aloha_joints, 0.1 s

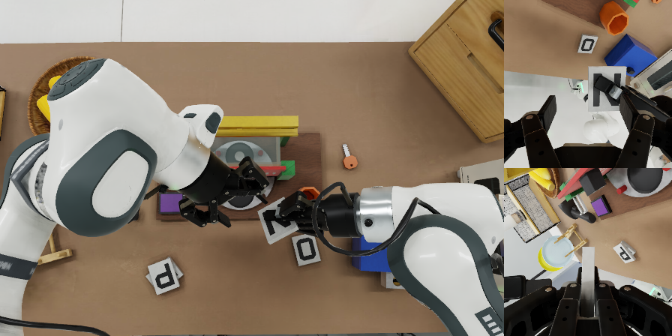R joints -2 -6 20 -127 72 118 11, 471 -21 248, -2 87 -50, -50 -44 -75, 11. L joints -10 14 -16 -86 -33 88 -47, 483 28 292, -40 -48 -79, 49 -83 26, 77. Camera 484 11 870, 13 1 -99, -1 -100 -1
[-0.169, 0.242, -0.286, -1.502, -0.579, 1.538, -0.826, 0.87, -0.039, -0.108, 0.357, -2.215, 1.255, 2.060, 0.185, 0.12]

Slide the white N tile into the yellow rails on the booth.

[-0.160, 0.297, -0.280, -1.391, -0.569, 1.468, -0.848, 0.88, -0.077, 0.029, 0.325, -2.090, 1.165, 1.989, 0.357, 0.00]
